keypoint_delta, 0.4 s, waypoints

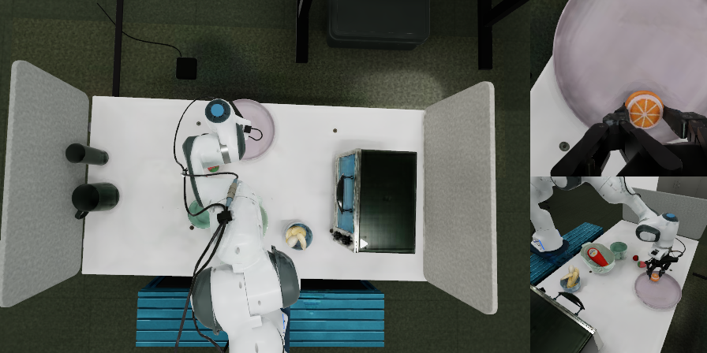R -115 1036 203, 0 100 0, 57 0 -82, 47. Camera 1065, 3 100 4, 100 -3 0

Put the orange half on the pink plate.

R497499501524501465477500532
